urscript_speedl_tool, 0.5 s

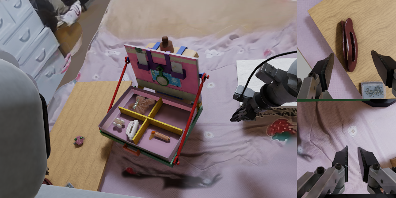R 146 674 460, -44 86 26, 52 0 86, 17. L -585 747 334, -26 94 21, 64 0 77, 54. Camera 860, -16 74 66, 98 22 0

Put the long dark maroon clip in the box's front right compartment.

speedl(in_tool([0.000, 0.000, 0.000, 0.00, 0.00, 0.00]), a=5) # right
rq_move(210) # right
speedl(in_tool([0.001, -0.003, 0.094, 0.00, 0.02, -0.03]), a=5) # left
rq_move(117) # left
